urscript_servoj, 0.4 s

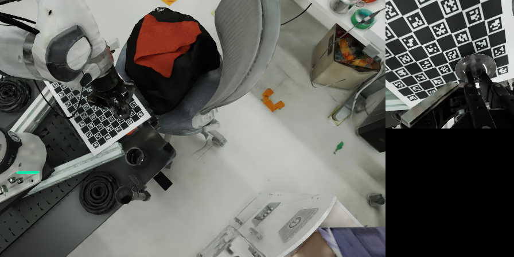R joints 15 1 -22 -163 -46 150 150, 82 301 250, 34 -15 -93, 42 91 1, 15. Camera 392 309 950, -18 16 -97, 66 75 0
servoj([0.2647, 0.0181, -0.3927, -2.8446, -0.7942, 2.6182, 2.6210])
rq_move(212)

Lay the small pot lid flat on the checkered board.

servoj([0.2749, 0.0959, -0.3796, -2.8149, -0.7739, 2.6572, 2.6457])
rq_move(255)
